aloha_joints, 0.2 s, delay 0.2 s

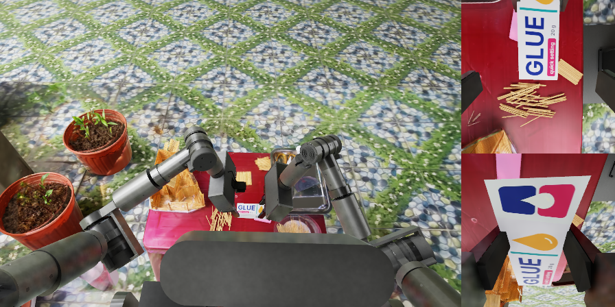R joints 145 -94 -113 -69 38 110 126, 469 -53 122, 0 34 -94, -100 1 0, 35. L joints -132 -98 146 -90 -42 99 22, 473 27 160, -1 -34 -94, -100 2 0, 80. Camera -37 25 987, 65 2 -76, 3 -100 0
[-2.296, -1.712, 2.542, -1.569, -0.727, 1.729, 0.377, 1.00, 2.533, -1.643, -1.977, -1.199, 0.663, 1.924, 2.197, 0.43]

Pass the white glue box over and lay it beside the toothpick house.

[-2.285, -1.717, 2.553, -1.547, -0.716, 1.703, 0.386, 1.00, 2.533, -1.643, -1.977, -1.199, 0.663, 1.924, 2.197, 0.41]
